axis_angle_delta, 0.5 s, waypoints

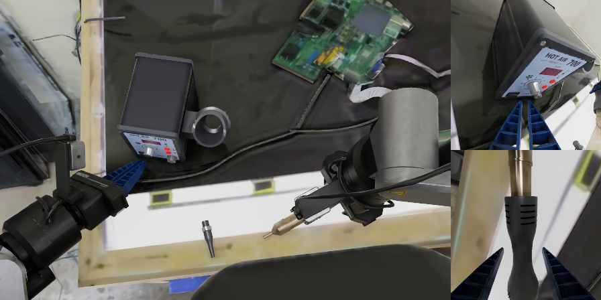R 267 -203 14, -1 3 -100, 93 37 0, 57. L 352 151 49, 63 -65 -43, -43 -75 51, 8. Camera 141 18 720, 32 -3 -95, -11 -99 0

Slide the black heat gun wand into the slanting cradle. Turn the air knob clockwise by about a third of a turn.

right position: -0.1 0.1 0.0; rotation: 0.55 0.71 -0.45 0.3; gripper: 5.6
left position: -0.5 -0.3 1.2; rotation: -0.71 0.60 0.38 37.1; gripper: 2.7
